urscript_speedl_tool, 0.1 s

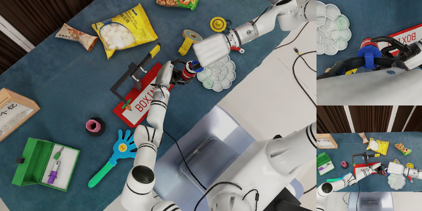R 149 860 312, -21 97 -11, -83 -23 -51, 14, tips 2 103 114, -13 118 145, -18 69 92, -34 75 80, -51 77 69. L 127 933 309, 96 20 20, -22 13 97, 50, tips 0 92 125, 16 137 147, 20 69 88, 37 74 78, 53 77 69. Camera 1052, 1 98 19, 100 -1 0

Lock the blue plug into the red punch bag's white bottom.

speedl(in_tool([-0.027, 0.009, -0.002, -0.09, -0.06, 0.08]), a=5) # right
rq_move(255) # right
set_thumb([0.000, 0.000, 0.000]) # right
set_index([0.000, 0.000, 0.000]) # right
set_middle([0.000, 0.000, 0.000]) # right
set_ring([0.000, 0.000, 0.000]) # right
set_little([0.000, 0.000, 0.000]) # right
speedl(in_tool([0.000, 0.000, 0.000, 0.00, 0.00, 0.00]), a=5) # left
rq_move(255) # left
set_thumb([0.000, 0.000, 0.000]) # left
set_index([0.000, 0.000, 0.000]) # left
set_middle([0.000, 0.000, 0.000]) # left
set_ring([0.000, 0.000, 0.000]) # left
set_little([0.000, 0.000, 0.000]) # left
